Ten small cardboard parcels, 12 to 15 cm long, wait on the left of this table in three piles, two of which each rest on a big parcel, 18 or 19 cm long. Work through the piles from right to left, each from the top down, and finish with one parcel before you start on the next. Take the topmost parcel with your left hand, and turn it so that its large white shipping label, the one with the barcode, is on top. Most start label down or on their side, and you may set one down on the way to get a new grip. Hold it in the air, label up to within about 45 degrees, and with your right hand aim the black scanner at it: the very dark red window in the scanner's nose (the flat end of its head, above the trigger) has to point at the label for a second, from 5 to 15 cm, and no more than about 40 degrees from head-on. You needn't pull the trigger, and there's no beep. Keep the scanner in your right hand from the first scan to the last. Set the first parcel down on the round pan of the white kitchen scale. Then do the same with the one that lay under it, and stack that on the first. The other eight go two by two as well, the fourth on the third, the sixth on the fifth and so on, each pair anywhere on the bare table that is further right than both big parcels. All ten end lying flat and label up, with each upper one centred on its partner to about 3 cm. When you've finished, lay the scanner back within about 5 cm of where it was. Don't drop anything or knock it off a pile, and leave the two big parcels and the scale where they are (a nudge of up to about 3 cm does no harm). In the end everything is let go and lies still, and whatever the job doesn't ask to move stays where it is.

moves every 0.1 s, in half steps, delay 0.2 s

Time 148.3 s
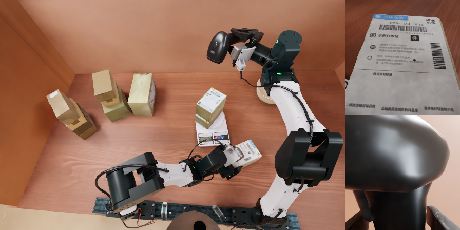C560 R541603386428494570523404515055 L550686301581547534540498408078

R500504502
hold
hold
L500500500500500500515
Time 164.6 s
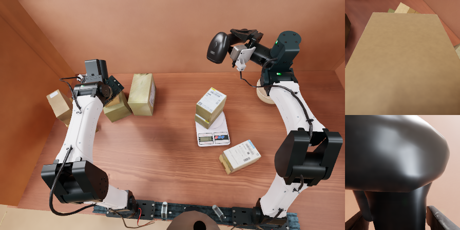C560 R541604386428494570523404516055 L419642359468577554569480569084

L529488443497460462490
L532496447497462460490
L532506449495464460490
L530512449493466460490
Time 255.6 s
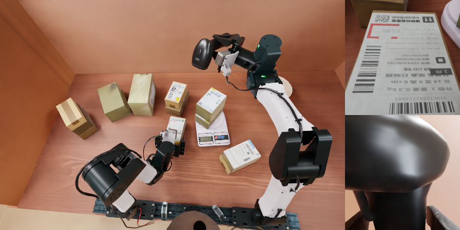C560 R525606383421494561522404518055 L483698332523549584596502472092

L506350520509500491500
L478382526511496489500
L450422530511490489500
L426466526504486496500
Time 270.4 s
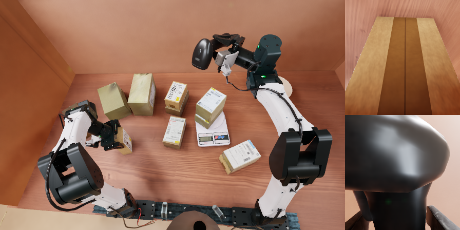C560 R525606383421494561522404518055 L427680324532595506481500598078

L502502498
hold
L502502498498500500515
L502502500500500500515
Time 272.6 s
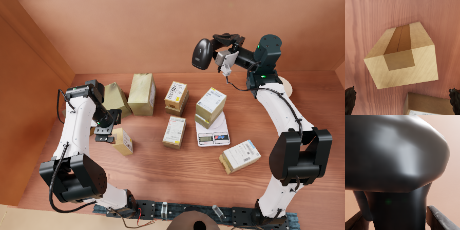C560 R525606383421494561522404518055 L427660323502600497535502594092

L490474505508664505500
L493474507508666505500
L493474507508666505500
L493474507510666505500
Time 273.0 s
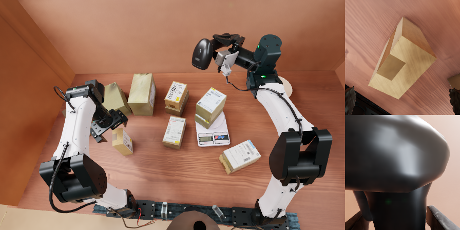C560 R525606383421494561522404518055 L426660322502600497586499552092

L495474506508666505500
L494474504508666503500
L495474506508668503500
L495474506508668503500
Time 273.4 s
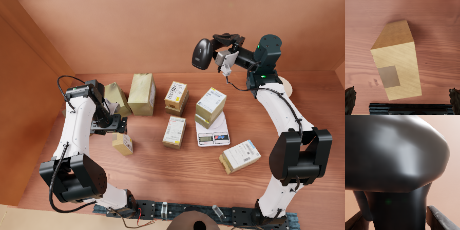C560 R525606383421494561522404518055 L425660322503600497594496467092

L495474506508668503500
L495474506508666503500
L495474506503622514500
L495474506502578526500
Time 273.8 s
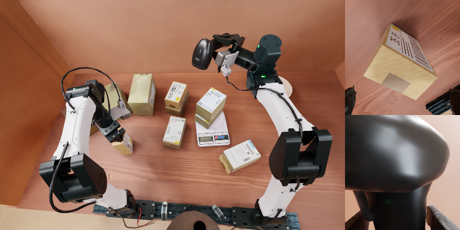C560 R525606383421494561522404518055 L424660322502600495545494411092

L495478506499542538500
L488482505498522546500
L482490504496510552500
L478498502495502557500
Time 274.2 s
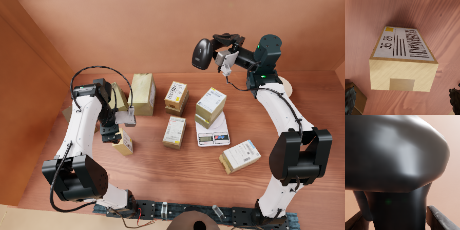C560 R525606383421494561522404518055 L426660323489599493522496402092

L478506500494498549500
L480510498495496539500
L480508500499496530500
L484506501500498526500
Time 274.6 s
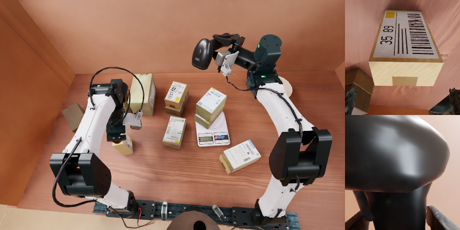C560 R525606383421494561522404518055 L425662323467594490520496402092

L488508501500500524500
L490506503502500520500
L492500505503500514500
L493496507503500510500
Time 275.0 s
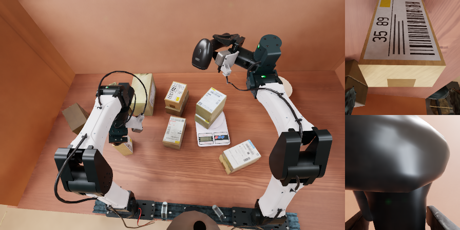C560 R525606383421494561522404518055 L424664322459590487522496402092

L495494506503502508500
L497494506503502506500
L497494506503502506500
L496494504
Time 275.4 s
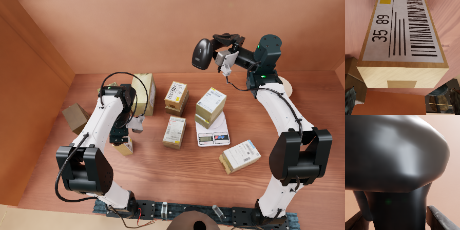C560 R525606383421494561522404518055 L423664322456589487522497403092

L498496504
L498496504
hold
hold
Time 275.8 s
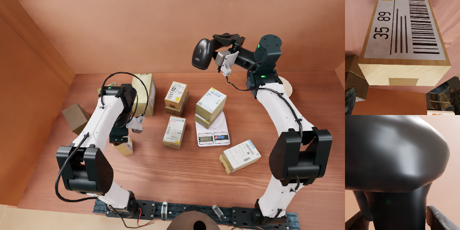C560 R525606383421494561522404518055 L423663322455588488522497402092

hold
L498502502504504500500
L498506502506506499500
L497510494
L497508486
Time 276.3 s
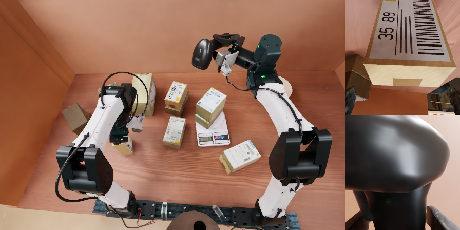C560 R525606383421494561522404518055 L423664324455589491521501402092

L497506488
L497508488
L497512488
L499522488
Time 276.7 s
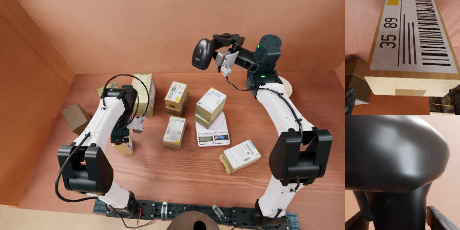C560 R525606383421494561522404518055 L423666324454588491520500402092

L501546488
L503568488496500496500
L505592488491498493500
L513612491489496489500
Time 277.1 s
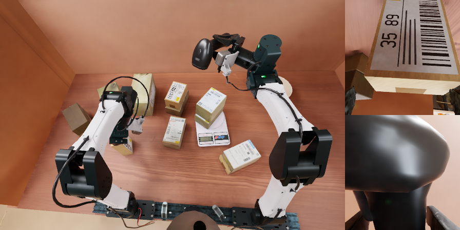C560 R525606383421494561522404518055 L421665323449586496516505401092

L523610492488492481500
L534608493490488473500
L528572476486490475467
L515514485499494486467
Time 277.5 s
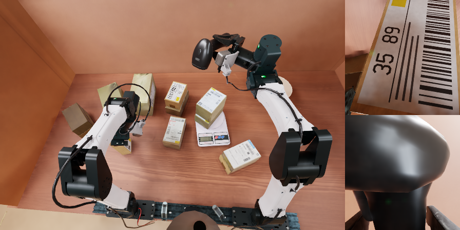C560 R525606383421494561522404518055 L421679324450586493516501401088

L509506487499496490477
L509506487499496490477
L509506487499496490477
L509476487499496490490
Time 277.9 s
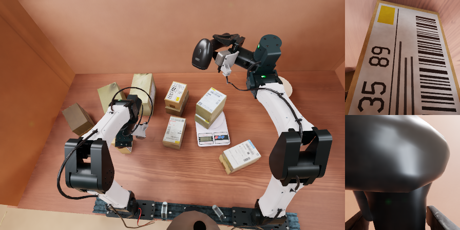C560 R525606383421494561522404518055 L422679324450587492516501401083

L509446489499496490490
L506442499503496494490
L506444522519490486490
L510450521526484478490
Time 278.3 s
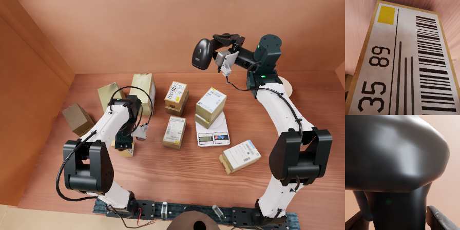C560 R525606383421494561522404518055 L424676321457590488519496402083

L526452520527478468490
L542452521527476464490
L556452525527474462490
L564452525527474462490
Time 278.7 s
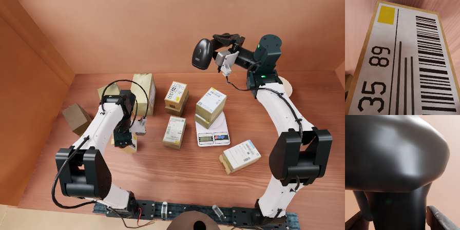C560 R525606383421494561522404518055 L428672322471595493528502404083

R492502497500498500490 L571450528529472459490
R481504494500496500490 L575448528529472459490
R471506488500494500490 L579444529529472459490
R467510487500492500490 L583442529529474459490
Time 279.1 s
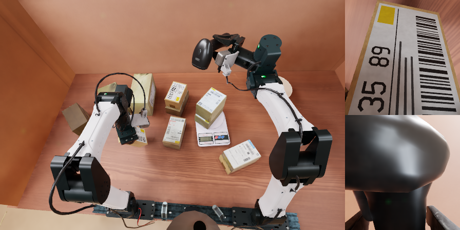C560 R525606383421494561522404518055 L439667325495600501545503411083

R454512482500490498490 L583442531530474457490
R448510478500488500490 L583442531530472457490
R446510477500488500490 L584444525528472457490
R446508475500488500490 L586450517526474456490
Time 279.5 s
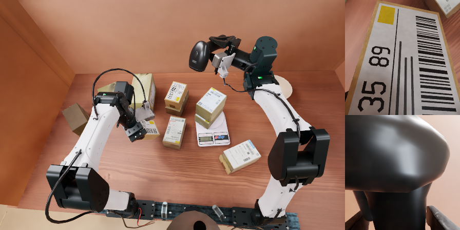C560 R520607381419494559521404519055 L450663328512598514556505417083

R448508474500488500490 L585460509522474456490
R448506474502488500490 L585468503518474456490
R448506474502488500490 L582472499517472458490
R452504476500488500490 L572476496515474461490
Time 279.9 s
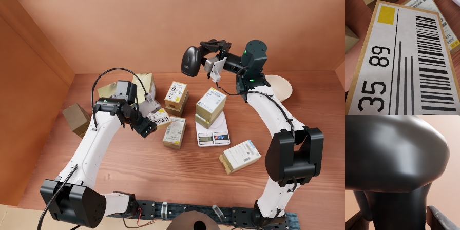C560 R513609378416494554520404520055 L464657332531590531567503425083

R462504479500490500490 L552478496509478469490
R464506481500492500490 L540480497510480471490
R464508483500492500490 L536482501512480473490
R464508481500492500490 L532482499512482475490
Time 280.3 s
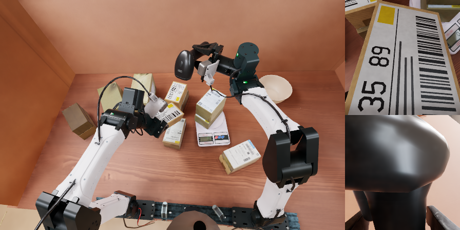C560 R506610376413494550519404521055 L475655332543579544575495434083

R473506486500494500490 L522482498507486483490
R477508488498494500490 L512480501507490487490
R477506490 L508474505509492489490
R475508488500494500490 L509470507511492489490
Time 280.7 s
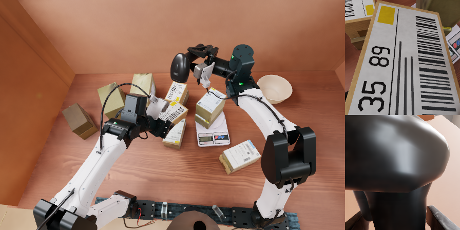C560 R503610374412494547518404521055 L479655332548573549579489439083

R473508488500494500490 L509468507511492489490
R475510490498494498490 L508470505511494489490
R477512492 L506474503509494491490
R483512493 L504478504508496495490
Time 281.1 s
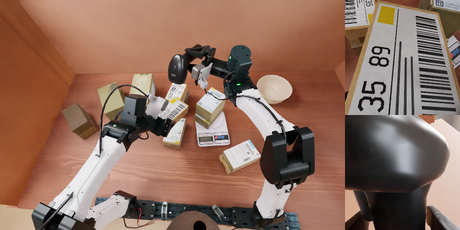C560 R500610373411493545518404521055 L480652333550568553580486442083

R488512495 L504482504506498497490
R490512497 L502482504506500499490
R490512497 L502484504508500501490
R490512497 L502482504508500501490
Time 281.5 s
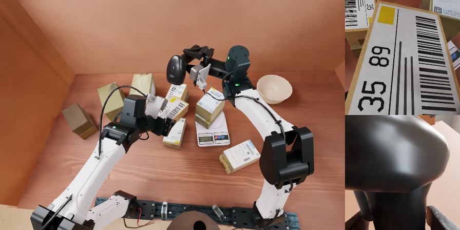C560 R499610372411493545518404520055 L480652333550568554581485443083

R492510499 L502482504508500501490
R496508500 L498484504508500501490
R498506500 L499486506506500501490
R498506502 L499490506
